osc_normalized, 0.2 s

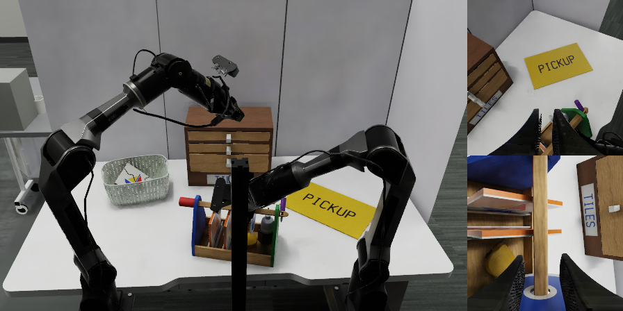R 201 -15 172, 67 22 -71, 74 -16 65, 30. L 236 -14 418, 40 -62 -67, -86 -51 -4, 9. Camera -657 28 870, 84 -3 -54, -4 -100 0

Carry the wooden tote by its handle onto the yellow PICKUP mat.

[0.005, 0.006, -0.004, 0.000, 0.000, 0.000, 0.39, 0.000, 0.000, 0.000, 0.000, 0.000, 0.000, 0.83]
